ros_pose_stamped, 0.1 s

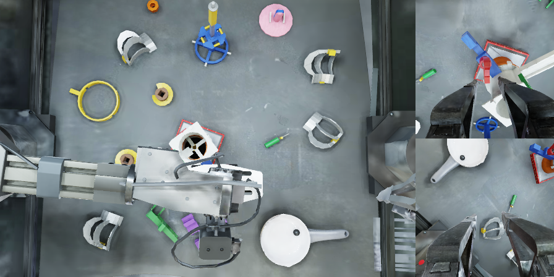R -78 -291 248, -18 42 -89, 58 78 25, 30. L -43 -5 158, 0 1 -100, -2 100 1, 23. Camera -4 6 721, 6 0 -100, 0 -100 0
right_pose: {position: {x: -0.0782, y: -0.2911, z: 0.2483}, orientation: {x: -0.281, y: -0.930, z: -0.180, w: 0.152}}
right_gripper: {position: 0.0297}
left_pose: {position: {x: -0.0427, y: -0.0047, z: 0.1583}, orientation: {x: 0.010, y: -1.000, z: -0.007, w: 0.001}}
left_gripper: {position: 0.0231}

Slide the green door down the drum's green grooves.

right_pose: {position: {x: -0.0783, y: -0.2910, z: 0.2458}, orientation: {x: -0.283, y: -0.931, z: -0.175, w: 0.149}}
right_gripper: {position: 0.0301}
left_pose: {position: {x: -0.0598, y: 0.0060, z: 0.1882}, orientation: {x: 0.123, y: -0.992, z: -0.012, w: 0.011}}
left_gripper: {position: 0.0236}
